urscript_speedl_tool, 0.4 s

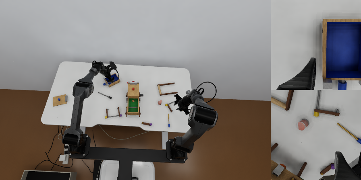R 310 1010 406, -19 97 16, 50 24 -83, 27. L -185 1122 711, 22 96 14, 53 0 -85, 99. Camera 1200, 2 89 46, 100 -2 0

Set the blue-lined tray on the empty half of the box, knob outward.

speedl(in_tool([0.000, 0.000, 0.000, 0.00, 0.00, 0.00]), a=5) # right
rq_move(184) # right
speedl(in_tool([0.000, 0.002, 0.089, 0.00, 0.00, 0.00]), a=5) # left
rq_move(1) # left
